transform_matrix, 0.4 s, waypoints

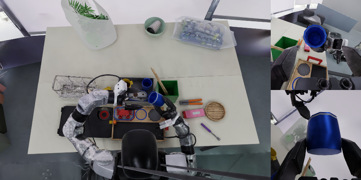R 265 -95 246, 65 60 46, 6 -65 76, 55. L 260 -9 284, 0 -98 -20, -94 -6 33, 78. Camera -26 20 1103, 37 -1 -93, -3 -100 0
right matrix: -0.755 0.062 0.653 0.265 0.464 -0.652 0.599 -0.095 0.463 0.756 0.463 0.246; gripper: 0.055
left matrix: 0.335 -0.942 -0.004 0.260 -0.193 -0.065 -0.979 -0.009 0.922 0.328 -0.204 0.284; gripper: 0.078

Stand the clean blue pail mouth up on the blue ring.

right matrix: -0.783 0.046 0.620 0.259 0.441 -0.661 0.607 -0.085 0.438 0.749 0.498 0.249; gripper: 0.014
